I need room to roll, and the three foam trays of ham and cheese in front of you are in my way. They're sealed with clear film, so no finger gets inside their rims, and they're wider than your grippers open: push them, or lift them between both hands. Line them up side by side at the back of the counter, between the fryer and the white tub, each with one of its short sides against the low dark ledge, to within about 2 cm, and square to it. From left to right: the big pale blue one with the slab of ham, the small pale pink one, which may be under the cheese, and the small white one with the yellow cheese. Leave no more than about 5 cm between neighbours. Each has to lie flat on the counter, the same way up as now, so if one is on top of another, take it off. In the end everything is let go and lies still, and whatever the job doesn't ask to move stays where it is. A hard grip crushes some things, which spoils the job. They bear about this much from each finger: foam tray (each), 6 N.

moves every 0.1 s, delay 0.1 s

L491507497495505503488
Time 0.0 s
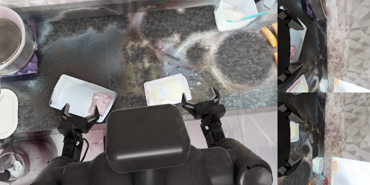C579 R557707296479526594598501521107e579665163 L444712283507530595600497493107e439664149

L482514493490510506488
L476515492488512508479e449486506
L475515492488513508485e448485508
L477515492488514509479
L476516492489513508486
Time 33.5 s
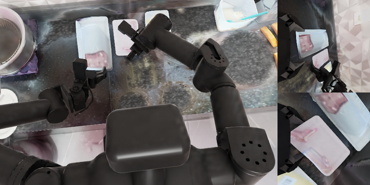C579 R495757356476596517560501580101e557667296 L450728326513558581599499484100e382646249

R496499519
R500495506
R503491495
R504478491
R504469491
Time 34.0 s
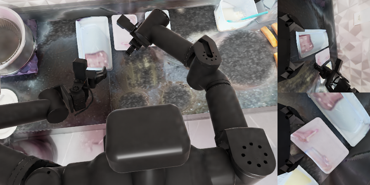C579 R495754360477596518561500580101e552663297 L450728326513558581599499484100e382646249

R500478497
R498491501
hold
hold
hold
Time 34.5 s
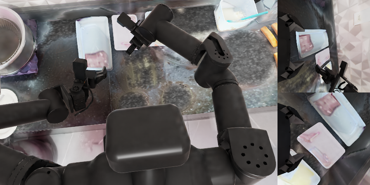C579 R495747359477596518560500580101e560663298 L450728326513558581599499484100e382646249

hold
R500479499503502502500
R500458498505505504500
R504454488508507508500
R506460476510508509500
R511482466508508508500
R510495464507507508500
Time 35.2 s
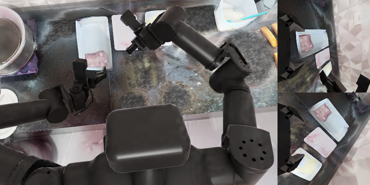C579 R497729353472590534569495572101e575669293 L450728326513558581599500484100e382646249

R510502465505506506500e535524471
R510503465505506506500e533520470
R511502466507506505500
R510505465505505505500
R506504478503503503500
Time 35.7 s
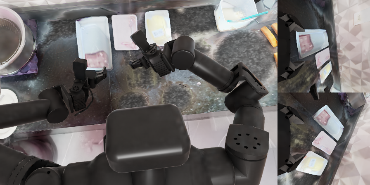C579 R502727336467581549578494562101e591681278 L450728326513558581599500484100e382646249

R505503483503503502500
R505500484503503503500
R505502482502502502500
R505502487502502502500
R503501489502502502500
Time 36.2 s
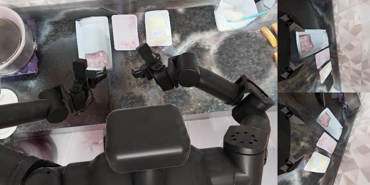C579 R504728328466576555581494558101e598685269 L450728326513558581599500484100e382646249

R503501491
R502501492501501501500
R502501493502502501500
R503501492502502501500
R502501492
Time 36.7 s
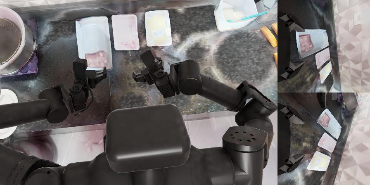C579 R506727324466573559583494555101e601686264 L450728326513558581599500484100e382646249

R501502495
R500501498
hold
hold
hold
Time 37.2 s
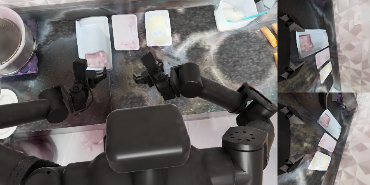C579 R506727323466573559583494555101e602687263 L450728326513558581599500484100e382646249

hold
hold
hold
hold
hold
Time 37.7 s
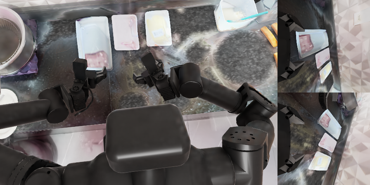C579 R506728323466573559583495555101e602687263 L450728326513558581599500484100e382646249

hold
hold
hold
hold
hold
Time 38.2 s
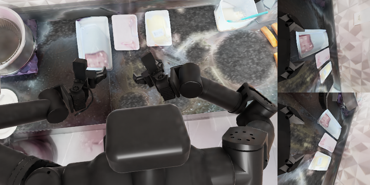C579 R506728323466573559583495555101e602687263 L450728326513558581599500484100e382646249

done
